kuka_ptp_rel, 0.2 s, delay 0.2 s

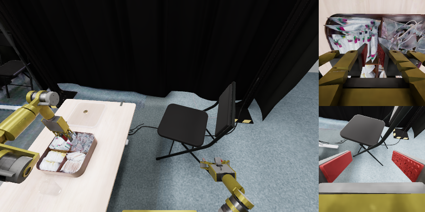R joints -120 95 -126 104 -54 -47 -133, 430 -291 58, 71 -1 -70, 2 -100 4, 83. L joints -128 -76 108 -49 -22 84 2, 547 555 81, 0 0 -100, -11 -99 0, 24. Torso joints 237. Base. Camera 60 -2 890, 69 0 -73, 0 -100 0

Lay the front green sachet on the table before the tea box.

L: PTP_REL {A1 0.21, A2 0.01, A3 -0.01, A4 -0.14, A5 0.01, A6 0.11, A7 -0.01}
L: GRIP(23.3)
